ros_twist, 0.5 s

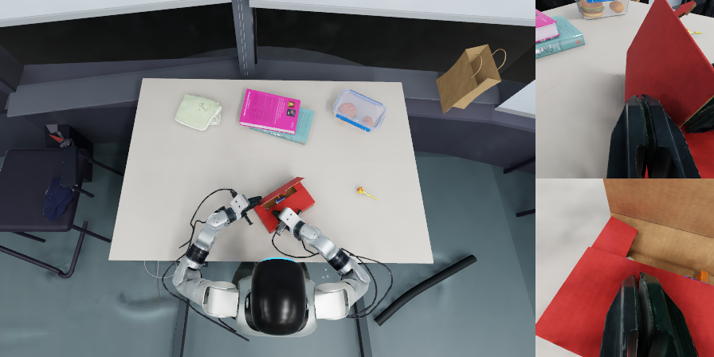R 280 -2 61, 53 74 -42, 81 -59 -1, 0. L 319 55 116, 55 -80 -23, -82 -57 2, 0. Camera 57 32 1079, 33 -1 -94, 2 -100 1

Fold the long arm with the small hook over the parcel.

right_twist: {linear: {x: 0.000, y: 0.001, z: 0.000}, angular: {x: 0.00, y: 0.00, z: 0.00}}
right_gripper: {position: 0.000}
left_twist: {linear: {x: 0.000, y: 0.000, z: -0.001}, angular: {x: 0.00, y: 0.00, z: 0.00}}
left_gripper: {position: 0.000}
